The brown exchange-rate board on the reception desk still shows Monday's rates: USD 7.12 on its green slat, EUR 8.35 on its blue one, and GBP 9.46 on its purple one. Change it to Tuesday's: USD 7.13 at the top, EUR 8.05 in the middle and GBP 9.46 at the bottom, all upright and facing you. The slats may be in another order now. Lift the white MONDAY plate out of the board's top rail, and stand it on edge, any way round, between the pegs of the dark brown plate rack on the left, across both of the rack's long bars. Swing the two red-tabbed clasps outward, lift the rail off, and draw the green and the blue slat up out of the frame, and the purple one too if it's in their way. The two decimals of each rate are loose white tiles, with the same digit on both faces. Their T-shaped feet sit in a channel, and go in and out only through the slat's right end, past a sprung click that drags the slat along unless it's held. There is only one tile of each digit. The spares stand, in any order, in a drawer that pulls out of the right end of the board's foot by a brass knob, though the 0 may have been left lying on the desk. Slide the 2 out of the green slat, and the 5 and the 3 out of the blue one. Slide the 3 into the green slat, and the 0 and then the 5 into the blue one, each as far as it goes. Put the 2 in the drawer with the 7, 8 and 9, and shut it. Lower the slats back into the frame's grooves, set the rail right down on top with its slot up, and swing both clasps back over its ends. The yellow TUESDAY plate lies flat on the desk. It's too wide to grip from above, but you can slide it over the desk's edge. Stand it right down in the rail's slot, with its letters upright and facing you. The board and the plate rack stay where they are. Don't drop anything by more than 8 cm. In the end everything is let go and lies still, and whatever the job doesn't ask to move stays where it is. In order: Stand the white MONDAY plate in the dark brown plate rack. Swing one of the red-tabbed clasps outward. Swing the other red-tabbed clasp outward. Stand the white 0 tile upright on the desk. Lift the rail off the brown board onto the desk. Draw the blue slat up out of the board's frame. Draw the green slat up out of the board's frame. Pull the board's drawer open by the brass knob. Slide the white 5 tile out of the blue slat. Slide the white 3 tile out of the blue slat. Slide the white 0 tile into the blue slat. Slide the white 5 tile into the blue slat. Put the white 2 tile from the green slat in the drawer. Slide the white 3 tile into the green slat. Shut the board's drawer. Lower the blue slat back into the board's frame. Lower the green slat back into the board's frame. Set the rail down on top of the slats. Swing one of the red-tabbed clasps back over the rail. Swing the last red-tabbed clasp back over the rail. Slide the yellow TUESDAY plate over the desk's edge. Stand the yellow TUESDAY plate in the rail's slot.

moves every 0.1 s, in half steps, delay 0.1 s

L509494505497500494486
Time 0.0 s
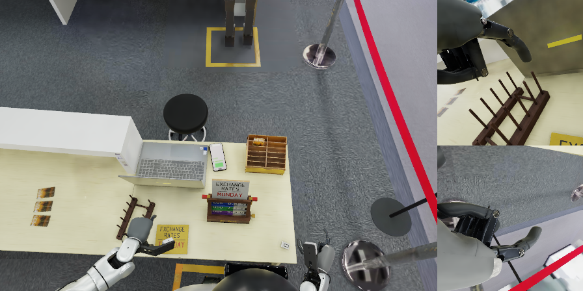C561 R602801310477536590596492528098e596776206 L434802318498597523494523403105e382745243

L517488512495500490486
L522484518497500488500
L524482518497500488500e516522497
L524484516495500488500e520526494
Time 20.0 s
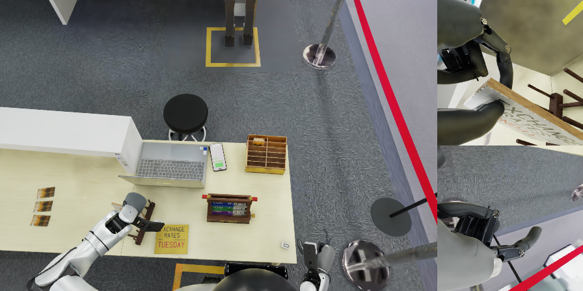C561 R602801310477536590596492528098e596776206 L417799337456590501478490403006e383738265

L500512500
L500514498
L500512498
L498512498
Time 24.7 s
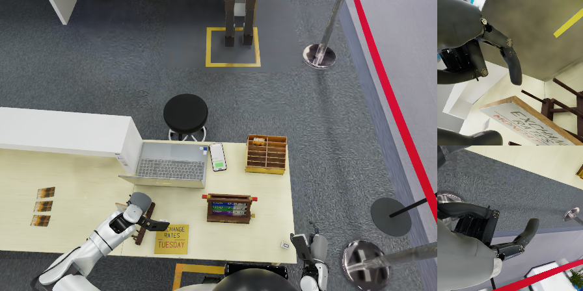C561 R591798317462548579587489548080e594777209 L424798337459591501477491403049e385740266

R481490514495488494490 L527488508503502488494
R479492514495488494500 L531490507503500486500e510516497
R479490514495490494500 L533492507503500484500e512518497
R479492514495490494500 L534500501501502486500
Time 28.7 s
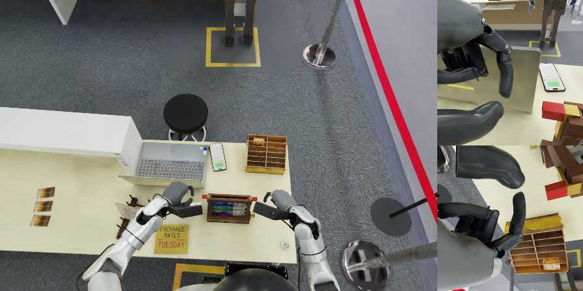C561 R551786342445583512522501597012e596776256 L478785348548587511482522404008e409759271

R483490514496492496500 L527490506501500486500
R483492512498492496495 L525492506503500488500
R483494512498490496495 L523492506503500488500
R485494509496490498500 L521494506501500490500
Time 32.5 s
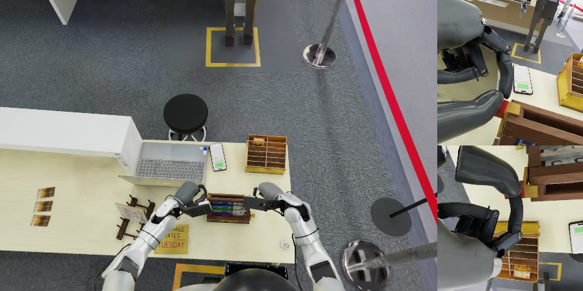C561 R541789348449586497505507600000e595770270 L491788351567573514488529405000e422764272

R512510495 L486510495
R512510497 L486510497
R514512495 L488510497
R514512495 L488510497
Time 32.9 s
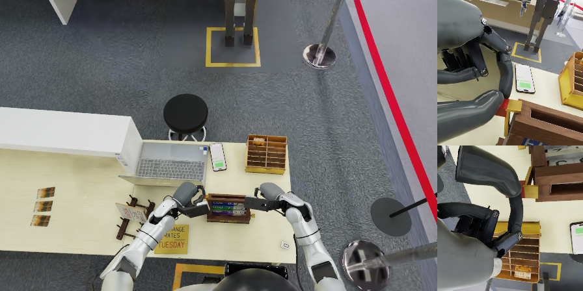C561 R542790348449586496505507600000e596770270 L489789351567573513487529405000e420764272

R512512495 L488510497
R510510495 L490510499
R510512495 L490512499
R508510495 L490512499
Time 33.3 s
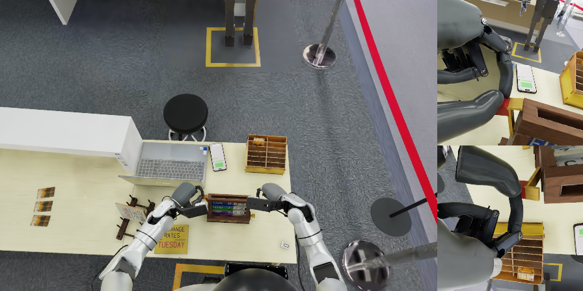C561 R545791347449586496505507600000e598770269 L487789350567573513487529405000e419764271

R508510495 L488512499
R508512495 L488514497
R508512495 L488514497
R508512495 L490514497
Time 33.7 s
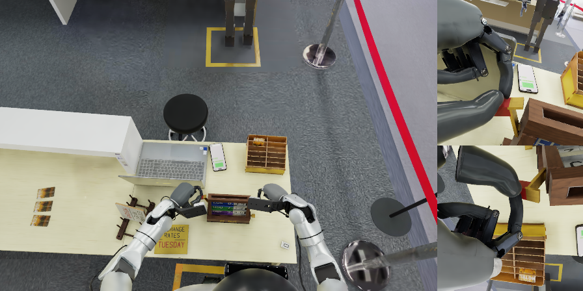C561 R546791347449586496505507600000e599770269 L486790350567573513487529405000e419764271

R504510496 L492512497
R504510496 L492512497
R506512495 L492514497
R508512495 L492514497
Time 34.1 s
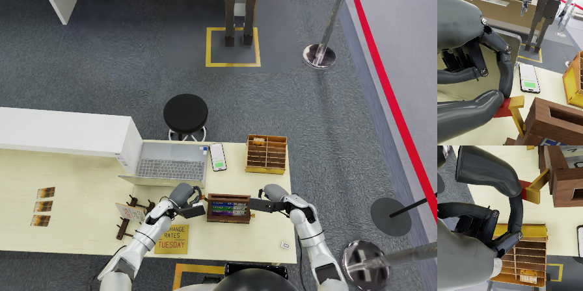C561 R547792347449586496505507600000e600770268 L485791350567573513487529405000e419764271

R506512495 L489514495
R504510496 L491510495
R502508496 L496508496
R500506496 L500504498
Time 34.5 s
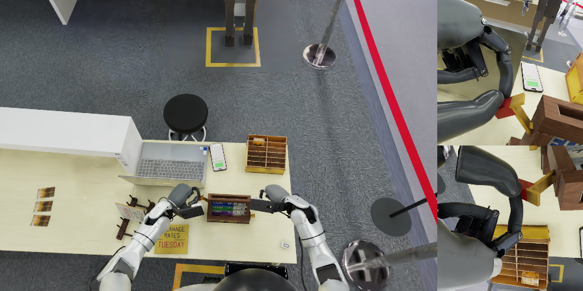C561 R548793347449586496505507600000e600770268 L483792350567573513487529405000e418764270

R498506496 L500504498
R498506496 L500504498
R500500500 L500500500
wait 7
R512486499 L482488496
R526472500502498500500 L461478492498502500500
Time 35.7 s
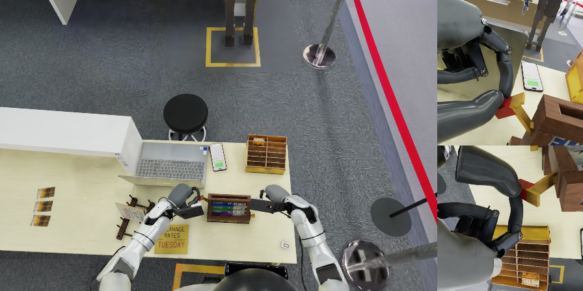C561 R548794347450586496505508600000e600770268 L483792350567574513487528405000e418764270

R528482499506498497514 L457484490498504500500
R518498496506494495507 L466496485
R511508493504492496500 L472498482498504502500
R511508493504494496500 L474500482496506502500
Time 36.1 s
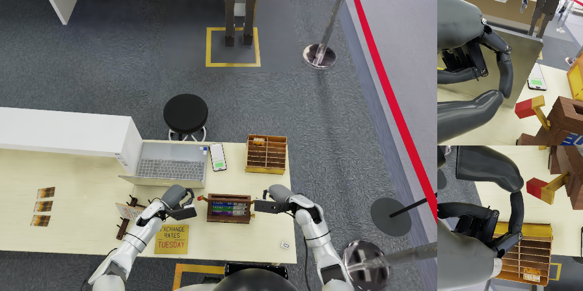C561 R552791345451587495501506600006e604769267 L477790347567574509484526405000e411762268

R511508493504494496500 L472498484
R509508493504492496500 L472498484498504502500
R511508493504494496500 L474500480
R510504497 L481498488498502502500
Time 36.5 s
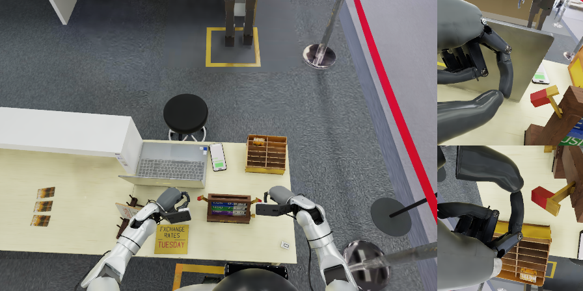C561 R554793344454588495496504600006e607768267 L472790343566575505480524405000e407761266

R508506495502494498505 L481498488498504502500
R507510491504492496505 L479496486498504500500
R511512493503492494500 L474498484498504500500
R509510493504492496500 L474500482498504502500
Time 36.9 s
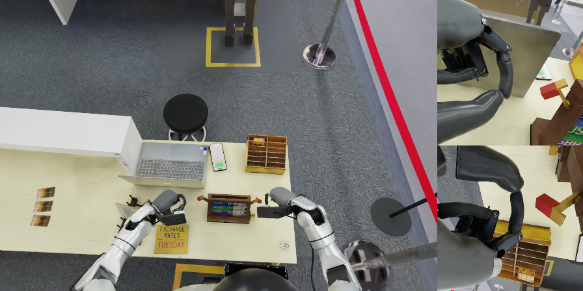C561 R555795342456590494491502600006e609768267 L468790340566575502477522405000e403760263

R511510493504492496500 L472498482498504502500
R511510493504492496500 L474498482498506502500
R511510493506492495500 L474498482
R510508495504494498500 L481498490498502502500
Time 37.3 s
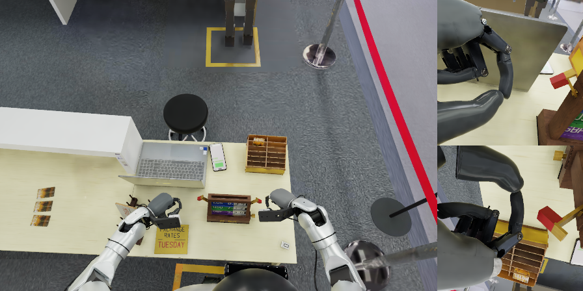C561 R556797340459591494485500599006e612767266 L464790336565576498473520406000e399758261

R510508495502494496507 L481500488498504502500
R509510493504494496507 L479496486498504500500
R509510493506492495500 L474498482496504500500
R509512491504492496500 L474498482498504502500
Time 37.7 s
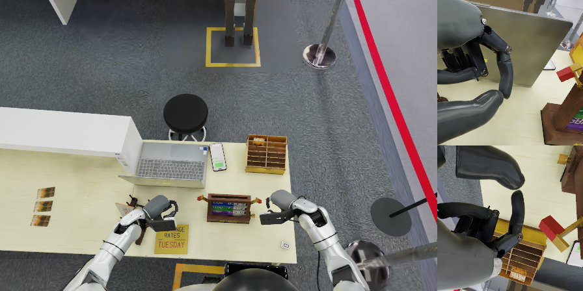C561 R557799339461592494480498598009e614766266 L460790333564576495471518406000e396756259

R511510491504492496500 L474498482498504502500
R511510493504492496500 L474498482498506502500
R511510493504492496500 L474500482498506502500
R508506495504494496500 L481498490
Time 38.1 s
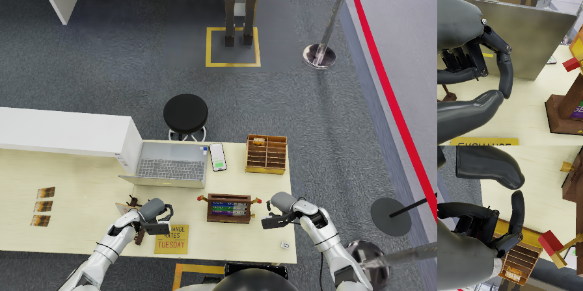C561 R559801337464593493474497596010e616765265 L455790329563577491467516407000e392753257

R508508495504494496507 L483498490498502502500
R509508493504492498507 L480496484498504502500
R511510493504492496500 L476496482498504502500
R511510493504492496500 L474498482496504502500
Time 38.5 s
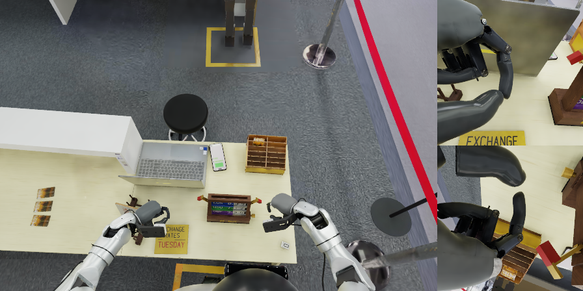C561 R560803335466594493468495595014e618764265 L452790326562578488464515408000e390751256

R509510493504492496500 L474498482496504500500
R511512493504492496500 L474498484498504500500e480476498
R509510491504492496500 L474500484498504502500e478474500
R508508495504494496500 L477496494
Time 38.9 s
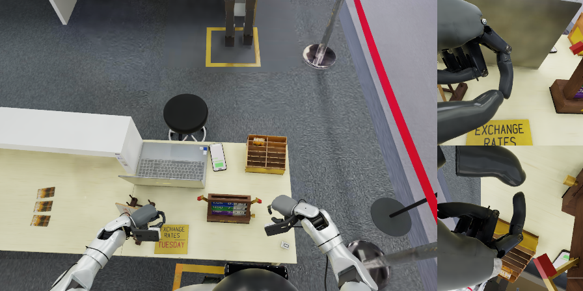C561 R561805334469595493463494593014e619764265 L447791321561577483461512409000e386748254

R508506495504494496506 L479496492500504502500
R509508493504494496506 L480498484
R511510493504492496500 L474500484498504502500
R509510491504490496500e516486505 L474498482496506502500
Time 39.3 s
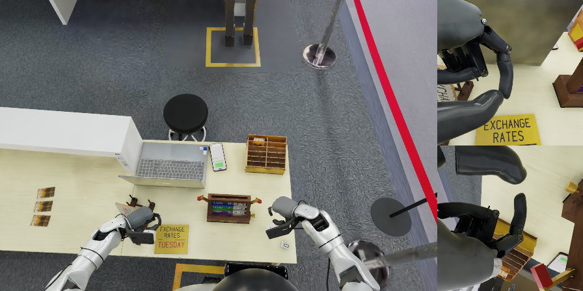C561 R563807332472596494458493590018e621763265 L443791319560578481458511410000e384745254

R509510493504492496500e519484506 L474498484496504502500
R514510495504492496500 L474500482498504502500
R511510493504492496500 L474500482498504502500
R508508495504494496500 L481500490
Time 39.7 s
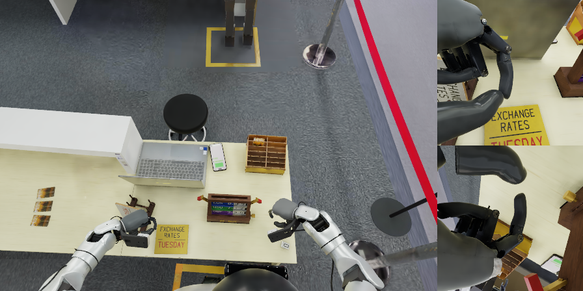C561 R564809330475597495452492587018e623761265 L439791315558578477454508411000e381742252

R509510491504492496507 L490500497e490484505
R515516487505486493507 L496498500e493486509
R517520484507484493505e518482504 L495492509
R517518484507486493500e519480506 L497494508
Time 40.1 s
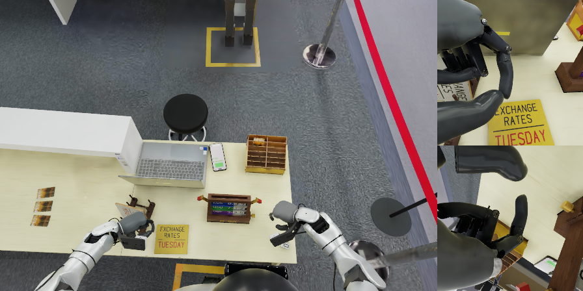C561 R565812328478598495446492584022e624760265 L437791313558578476454507412000e380740252

R521518486505486491507 L500498504
R517520486505484491507
R515520485507484491500
R515518485507486493500
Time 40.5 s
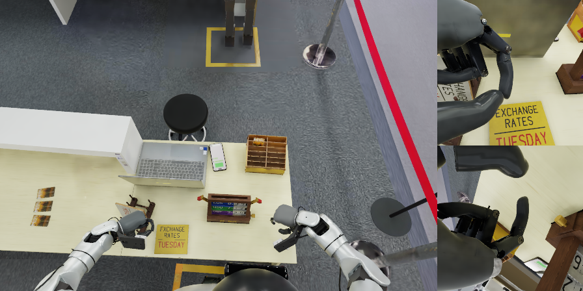C561 R568816324484599498435491575028e627757266 L437791314558578477454508412000e380739253

R511510491504492496500e511484507
R511512489502492496506e511484509
R515514491505486493506
R517520484507484493500 Le497490506
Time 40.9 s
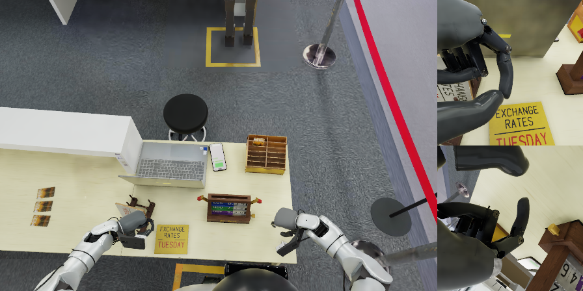C561 R570819322488599500429491570031e628756267 L437791314558578477454508412000e380739253

R515520485507484493500 Le495490509
R516520482505486491507 L495494507
R514520483505486491507
R514520483505484493505 L500502496
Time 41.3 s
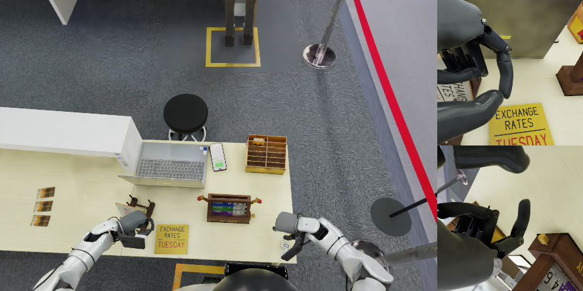C561 R573823319492600504422492562034e629755266 L437790314558578477454508412000e379738254

R514520483505484493500 L500502496
R511512489504492496500
R509510489502492496507
R511514487504490496507
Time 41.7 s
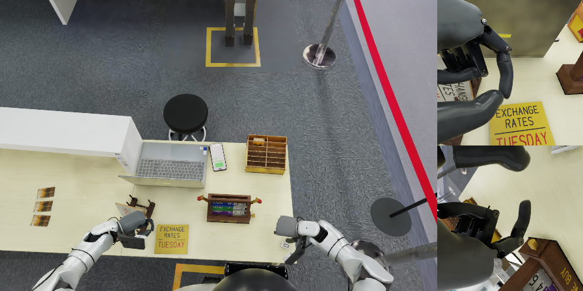C561 R575827316496600507415493553038e629755266 L437791314558578477454508412000e379738254

R511514487504490496500
R511514489504490496500
R509512489504490496500
R507510489502492496500
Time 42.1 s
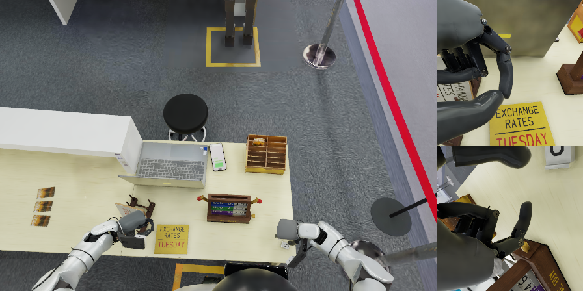C561 R577829314499600510411494546041e629755266 L437791314558578477454508412000e379738254

R505508491502494498500
R507508493502494498507 Le497492508
R507508491502494498507 Le497492508
R507508493502494498500 L499494506
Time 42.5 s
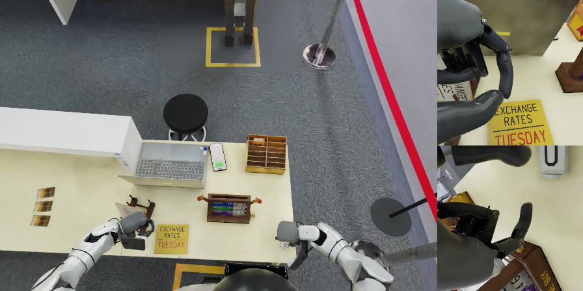C561 R578831313500599511410495542044e629756266 L437791313558578476454507412000e379737254

R505508493502496498500
R505506493502496498500 L502504496
R503506494502494498500 L500504498
R505506493
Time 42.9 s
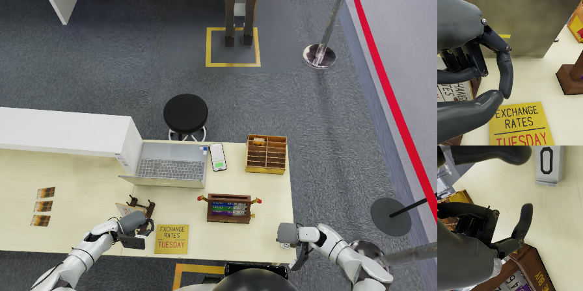C561 R579832311501599513408496539046e629756265 L437791314558578477454508412000e379737254

R505506493502496498500
R505506493502494498500
R505506493
R505506493502496498500
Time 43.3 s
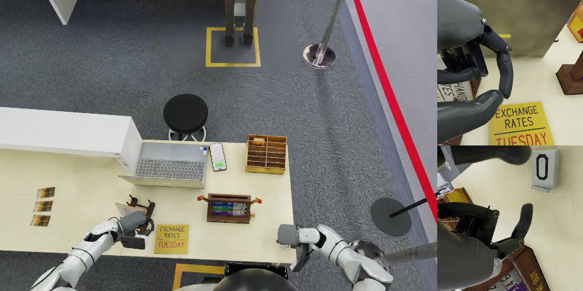C561 R579833310502599514407497536046e629756265 L437791314558578477454508412000e379737255

R503506494502496496500
R503504494502496498500
R504504496502496500500
R504502498
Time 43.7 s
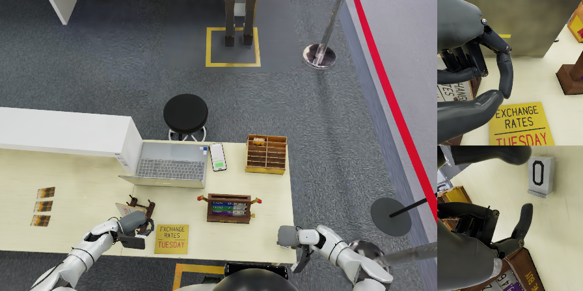C561 R580835309503599515406498533046e629756265 L437791314558578477454508412000e379737255

hold
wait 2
R502504496
R502508496500498498500
R502512496
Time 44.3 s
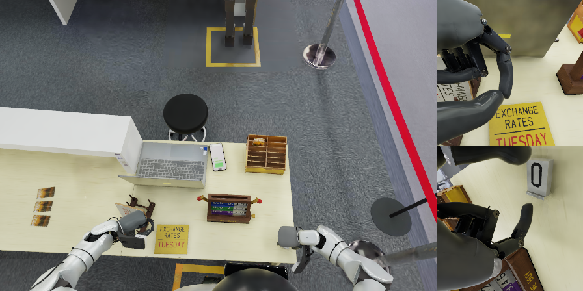C561 R580835309503599515405498532046e629756265 L437791314558578477454508412000e379737255

R500508498
R500508496
R498510498
R498510498
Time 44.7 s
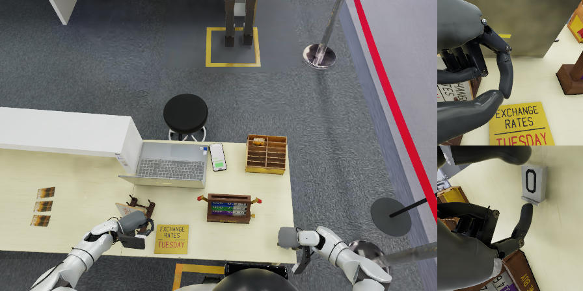C561 R581837309504599515405499532046e629756265 L437791314558578477454508412000e379737255

R498506498
R498506500
R498508500
R498508500
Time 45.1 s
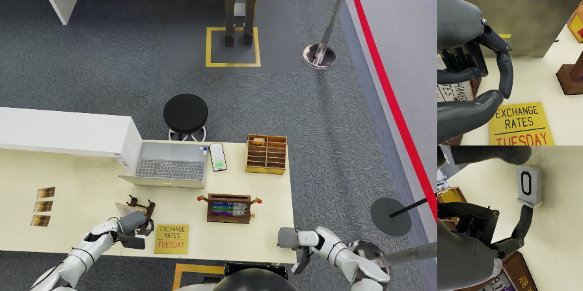C561 R581838309504599515405499532046e628757265 L437791314558578477454508412000e379737255

R498508498
R498508498
R498506498
R500506500
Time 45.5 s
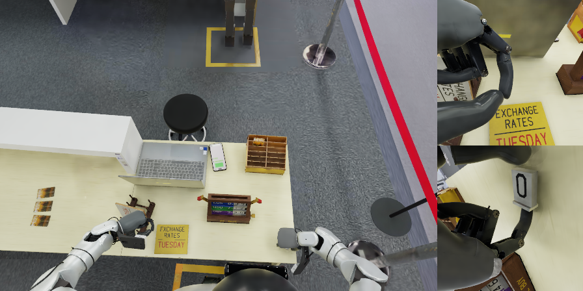C561 R581840308504599515405499532046e627758265 L437791314558578477454508412000e379737255

R500506500
R500500500
hold
R500498500
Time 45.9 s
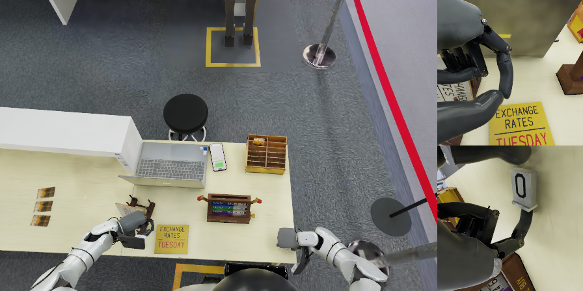C561 R581840308504599515405499532046e626758265 L437791314558578477454508412000e379737255

hold
hold
hold
R500500500500500502496
hold
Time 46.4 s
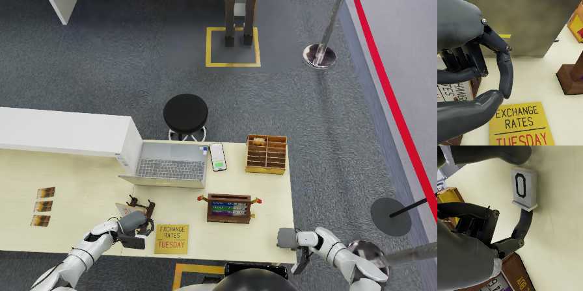C561 R581840308504599515405499532046e627758265 L437791314558578477454508412000e379737255

R500502498500500500492
R500502498500500500493
R500500500500500500492
R500500500500500500494
